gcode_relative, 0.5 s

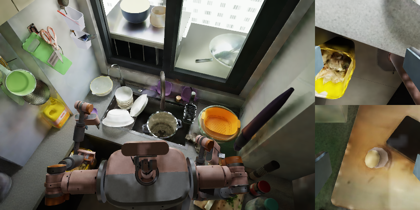R 176 -475 303, -22 -62 -76, -94 34 -1, 78. L 448 407 309, -1 -2 -100, -1 -100 2, 78. Camera -173 -20 1507, 56 -4 -83, -4 -100 2

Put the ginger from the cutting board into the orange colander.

T1 G91 G1 X-5.3 Y-7.9 Z-33.0 A-0.3 B0.0 C-0.3 S50.7
T2 G91 G1 X7.4 Y12.0 Z-1.5 A-4.3 B-3.7 C16.3 S21.5
